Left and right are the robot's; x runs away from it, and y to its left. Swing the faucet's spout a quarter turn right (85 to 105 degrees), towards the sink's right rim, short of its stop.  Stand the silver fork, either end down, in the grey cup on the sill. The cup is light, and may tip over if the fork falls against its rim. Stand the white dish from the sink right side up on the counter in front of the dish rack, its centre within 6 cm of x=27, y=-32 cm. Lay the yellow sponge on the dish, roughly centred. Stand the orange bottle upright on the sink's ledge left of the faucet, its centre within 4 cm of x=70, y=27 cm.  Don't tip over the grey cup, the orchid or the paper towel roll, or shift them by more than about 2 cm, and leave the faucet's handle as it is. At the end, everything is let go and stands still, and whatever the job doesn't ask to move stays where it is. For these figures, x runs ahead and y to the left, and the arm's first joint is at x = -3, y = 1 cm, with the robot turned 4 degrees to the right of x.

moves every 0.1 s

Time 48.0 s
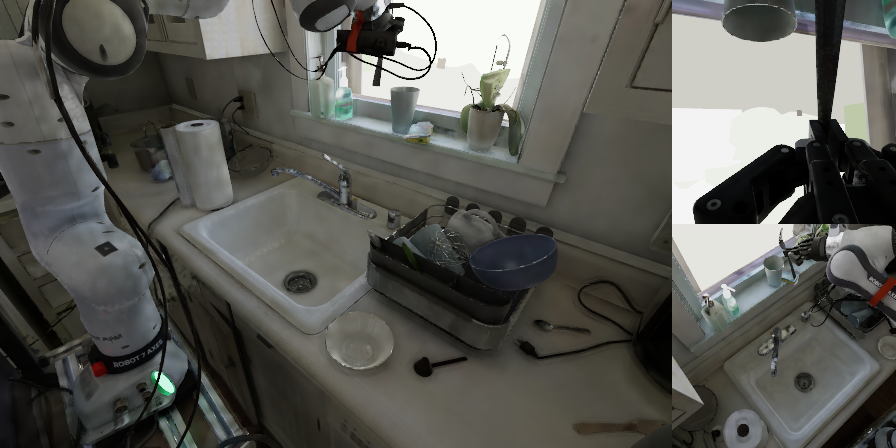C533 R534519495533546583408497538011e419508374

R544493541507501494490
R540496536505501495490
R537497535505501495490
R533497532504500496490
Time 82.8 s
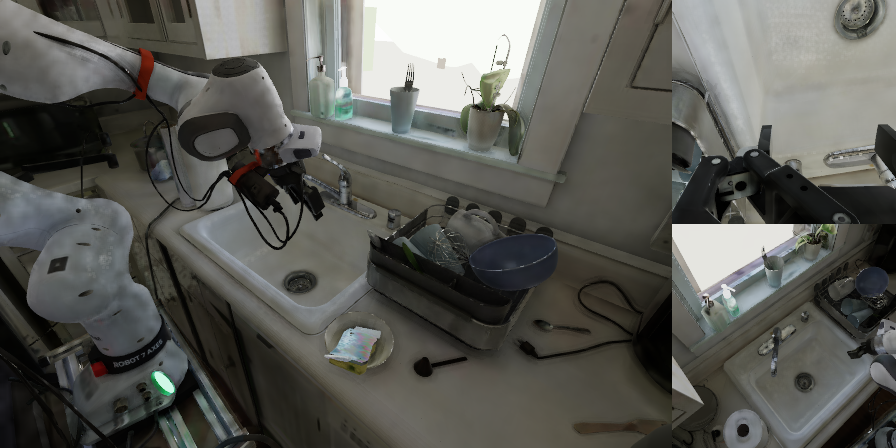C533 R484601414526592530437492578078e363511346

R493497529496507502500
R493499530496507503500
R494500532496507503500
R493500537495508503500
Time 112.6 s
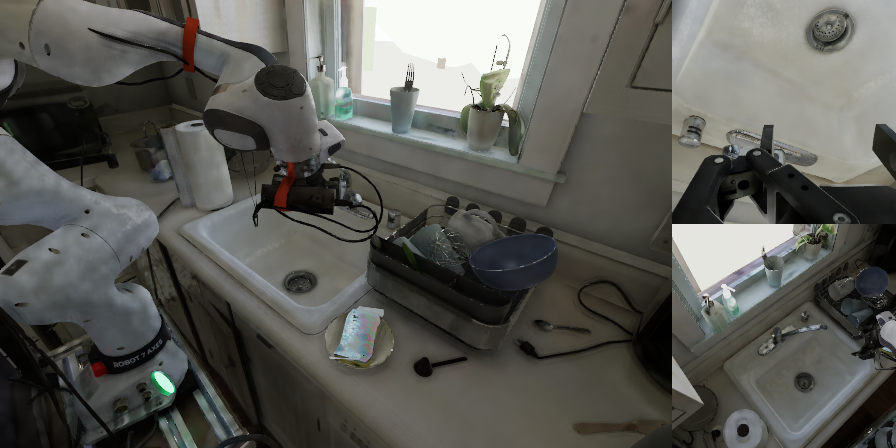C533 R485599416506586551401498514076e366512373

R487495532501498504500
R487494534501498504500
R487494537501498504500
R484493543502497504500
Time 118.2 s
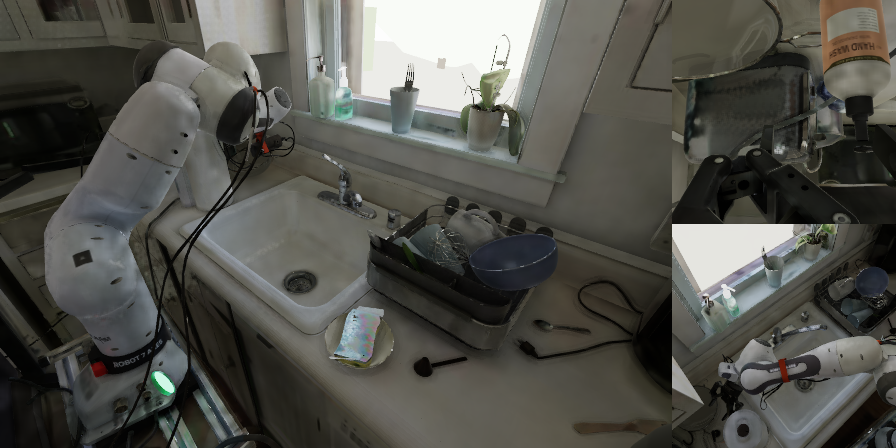C533 R401607548432556547443500418076e439534405

R497509510501491501500
R498509509500491501500
R499509508500492500500
R500509508500492500500
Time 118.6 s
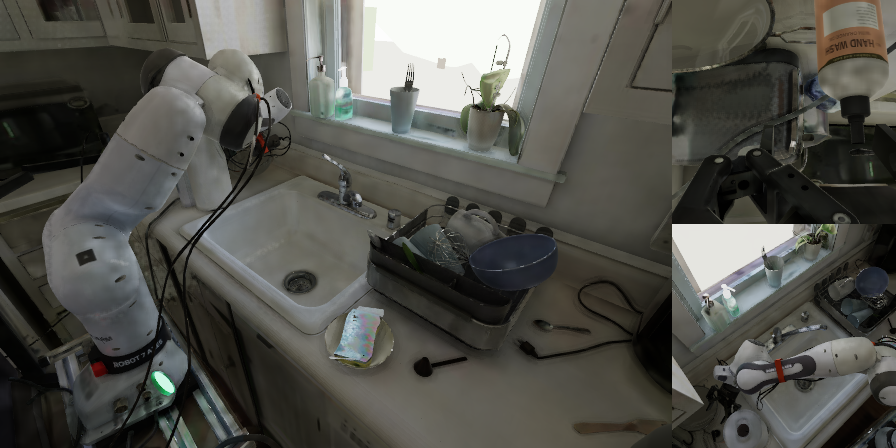C533 R397608549428556542450500414076e439538408

R501509508500492500500
R501509507500493500500
R504509507500494500500
R506509506500496500500
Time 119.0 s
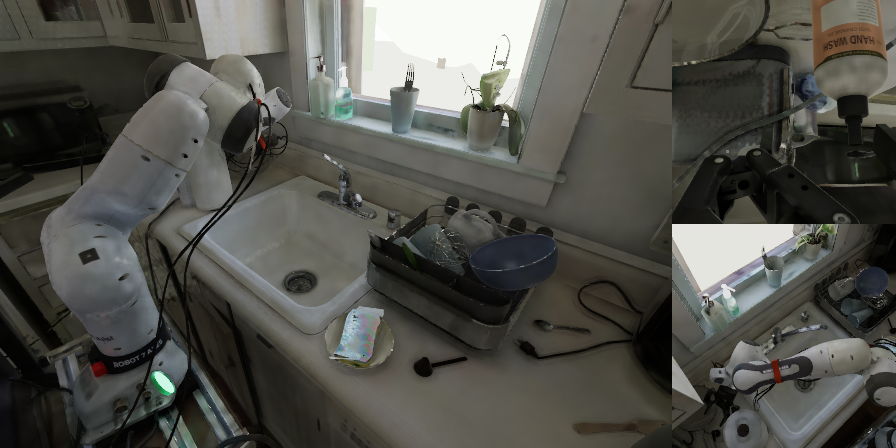C533 R395609550426556537455500411076e439540410

R509508506
R510508505
R511507504
R510507503
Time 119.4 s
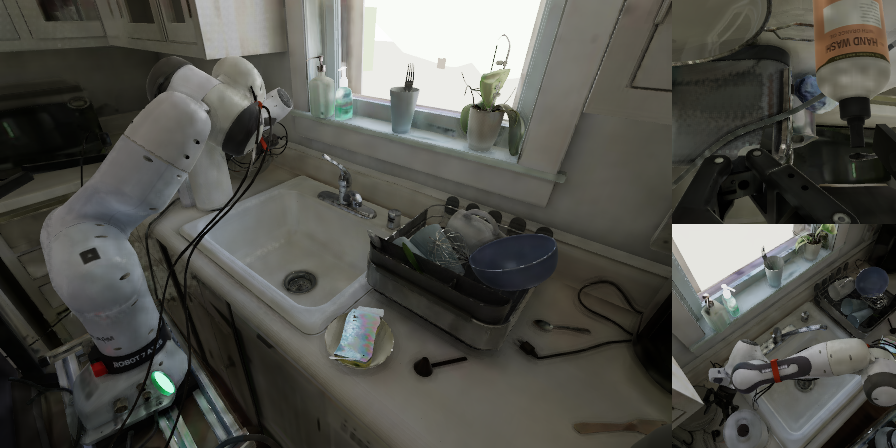C533 R395609551425556536456500410076e439542412

R509506503
R505505503
R502503502
hold
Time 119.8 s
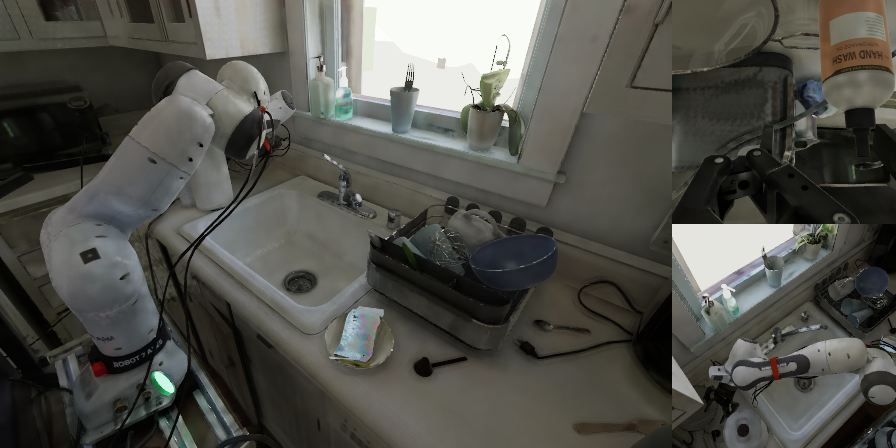C533 R397611551425556536457500410076e440544412

hold
R499498499
R500498499
R501499499
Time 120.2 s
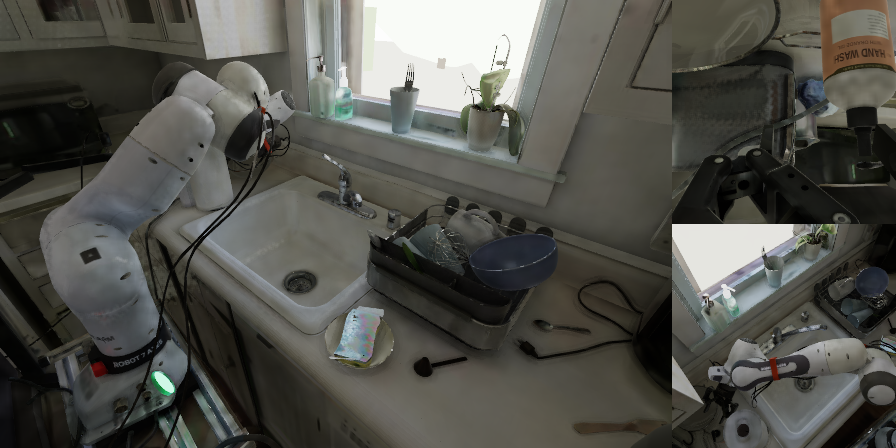C533 R397611552425556536457500410076e439544413

R501499498
R501499498
R500499498
R500499498
R500499498
R500499498
R500500498
R500500498
R500500498
R500501498
R500501498
R500501498
R500501498
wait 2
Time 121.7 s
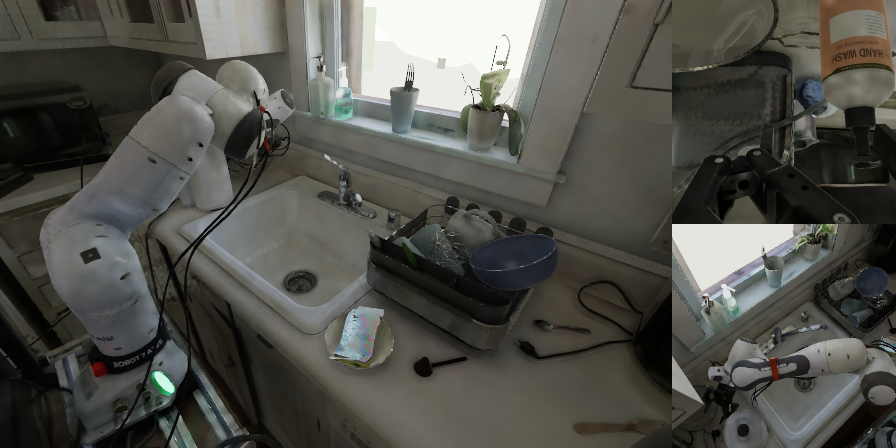C533 R397611551425556536457500410076e439544413

hold
hold
hold
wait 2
R490501497500493500472
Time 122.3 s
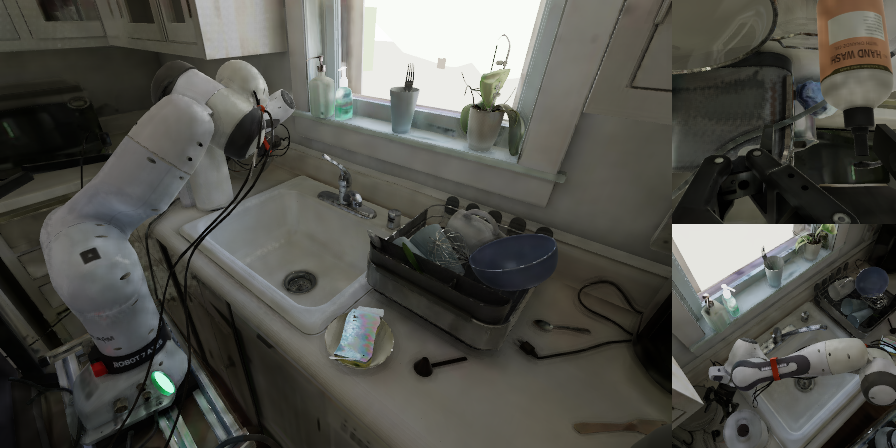C533 R397611551425556535457499410074e439544413

R480503493500485500472
R473505493501480500475
R473505498502479501486
R479507505503483501500
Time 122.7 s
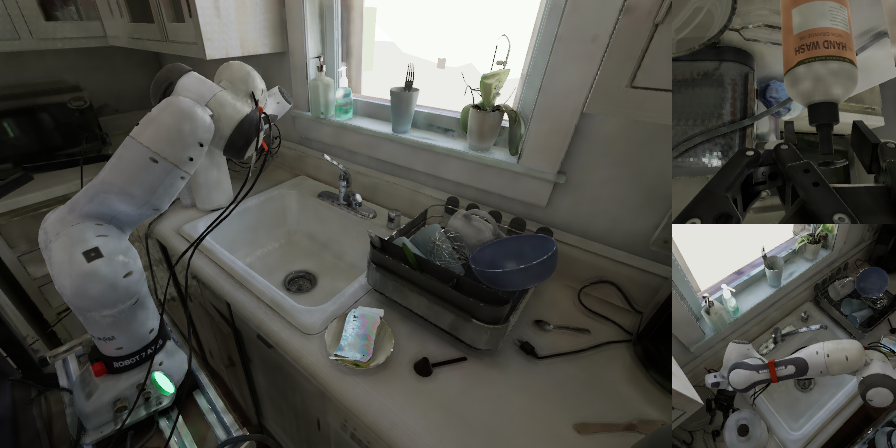C533 R391611545421558522471497404047e438545414

R484509508504485502500
R487510508504486502500
R488510508504487503500
R491509509504490502500
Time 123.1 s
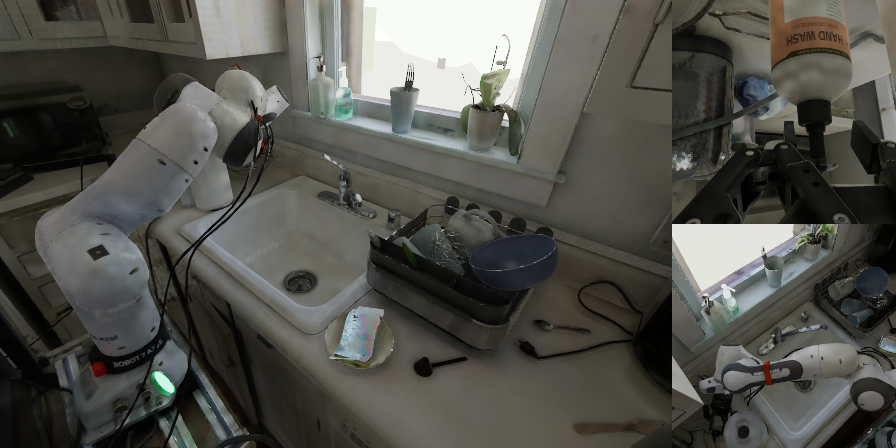C533 R385612544419558511484496401047e435551419

R492509509504491502500
R492509508504490502500
R491508507504490502500
R491509508504489502500
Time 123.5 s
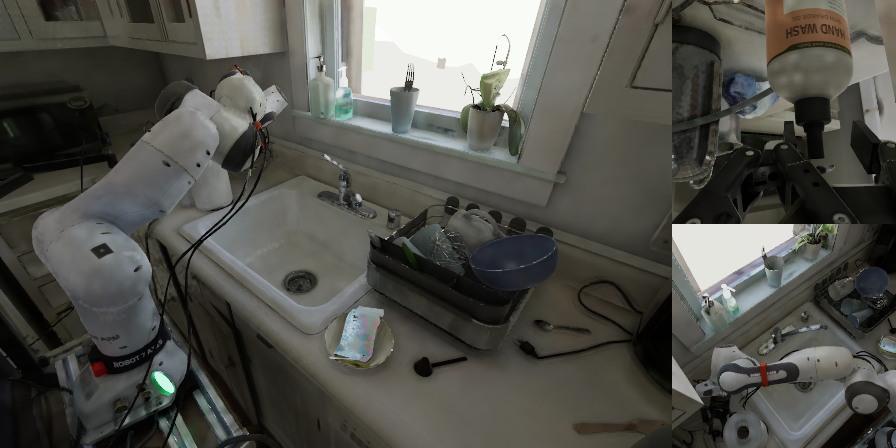C533 R383612544418557505491496400047e434554422

R493510508504492502500
R496510509504494502500
R499510509504496502500
R501509508503497502500
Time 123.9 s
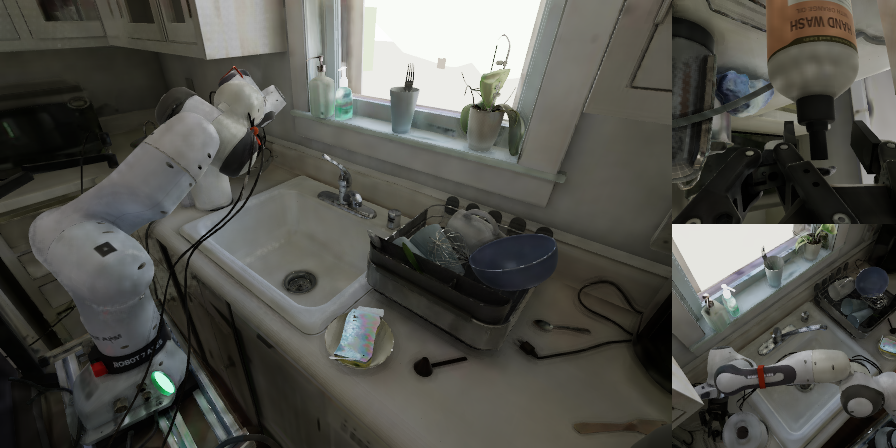C533 R381612544418557501497497400047e431558425

R501508508503498502500
R501508507503498502500
R501507507503498501500
R502504506
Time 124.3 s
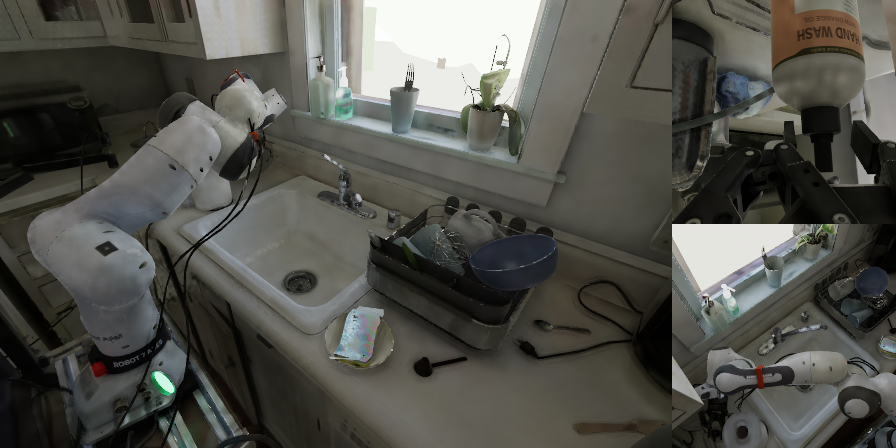C533 R381615545417556500499498400047e430561426

R502500505
R502497504
R502496502
R502497500
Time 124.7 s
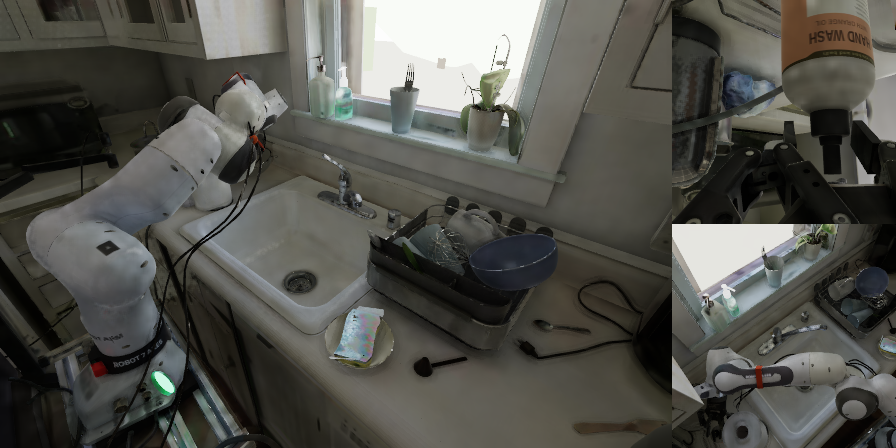C533 R381615546417556500499499400047e429563427

hold
hold
R499501498
R499501498
R499501498
R499501498
R500501498
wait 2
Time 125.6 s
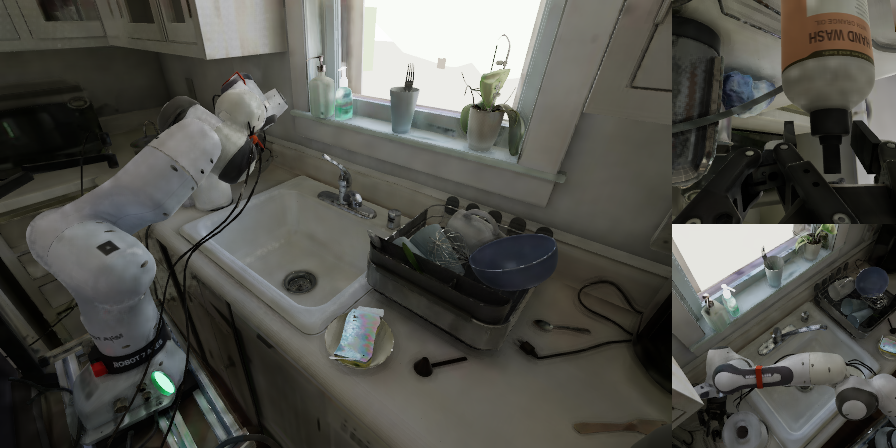C533 R381615546417556500499499400047e429563427

hold
hold
hold
R501499500500501500460
R501499500500501500460
